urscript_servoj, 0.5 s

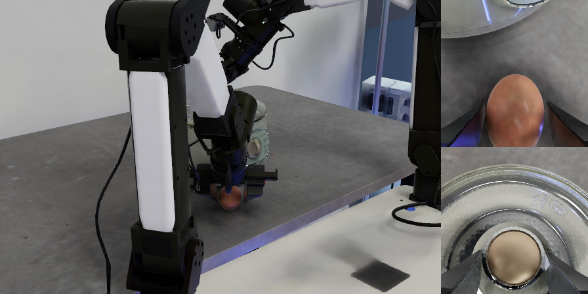R joints 32 92 80 -36 1 0, 384 -77 184, 55 32 -77, 50 -87 0, 45. L joints -59 90 40 -4 -10 -10, 217 14 22, 42 -39 -82, -68 -73 -1, 47. Camera -471 596 457, 73 -59 -35, -63 -78 0
servoj([0.5553, 1.6015, 1.3951, -0.6290, 0.0196, 0.0053]) # right
rq_move(125) # right
servoj([-1.0229, 1.5669, 0.6916, -0.0658, -0.1772, -0.1812]) # left
rq_move(118) # left

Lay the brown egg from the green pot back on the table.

servoj([0.5563, 1.6010, 1.3942, -0.6272, 0.0199, 0.0061]) # right
rq_move(64) # right
servoj([-1.0344, 1.5028, 0.6891, -0.1360, -0.1825, -0.1925]) # left
rq_move(74) # left
